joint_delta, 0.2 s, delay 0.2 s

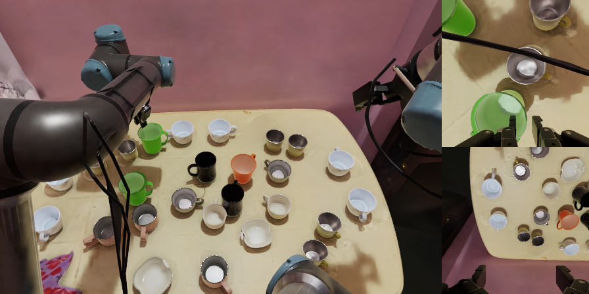R joints 44 -126 110 -94 -70 -42, 375 -313 438, 48 0 -88, 1 100 0, 88. L joints 81 -55 78 -108 -96 33, 692 244 110, -8 -9 -99, 67 73 -12, 24. Camera -72 38 880, 63 -5 -77, -8 -100 0

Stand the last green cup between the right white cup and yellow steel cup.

L515353684449493377507
